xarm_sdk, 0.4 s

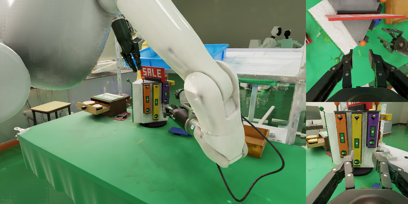R 359 -139 142, 66 75 -1, 75 -66 1, 37. L 387 43 294, 3 -43 -90, -21 -89 41, 33. Camera -435 -534 422, 82 49 -28, 51 -86 0
right.set_servo_cartesian([359.3, -138.8, 142.5, 128.7, -89.5, 100.1])
right.set_gripper_position(332)
left.set_servo_cartesian([387.2, 42.6, 293.8, 155.5, -6.7, -10.5])
left.set_gripper_position(292)

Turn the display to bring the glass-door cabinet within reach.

right.set_servo_cartesian([359.5, -138.8, 142.7, 137.8, -89.5, 91.0])
right.set_gripper_position(336)
left.set_servo_cartesian([392.3, 31.6, 297.3, 157.6, -6.7, -9.2])
left.set_gripper_position(302)
